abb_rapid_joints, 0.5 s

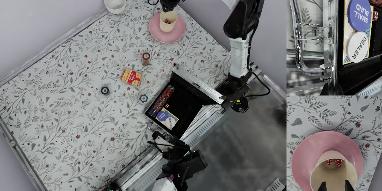R joints 3 127 122 -72 2 -14, 481 -386 139, 24 -3 -97, 26 -96 10, 23. L joints -99 108 62 -19 -25 -111, 1 -18 35, 36 -46 -81, 17 -82 54, 11. Camera 115 71 759, 17 -15 -97, -64 -76 0
T_ROB_R: MoveAbsJ [3.2,126.8,122.1,-72.5,2.4,-13.7], vmax, fine, tool0;
T_ROB_R: g_MoveTo 23.3;
T_ROB_L: MoveAbsJ [-99.2,107.6,62.3,-19.4,-24.8,-110.7], vmax, fine, tool0;
T_ROB_L: g_MoveTo 11.2;

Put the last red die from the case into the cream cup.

T_ROB_R: MoveAbsJ [19.7,121.6,125.0,-85.5,4.3,3.3], vmax, fine, tool0;
T_ROB_R: g_MoveTo 22.2;
T_ROB_L: MoveAbsJ [-99.1,108.3,62.0,-18.0,-25.0,-110.5], vmax, fine, tool0;
T_ROB_L: g_MoveTo 0.0;
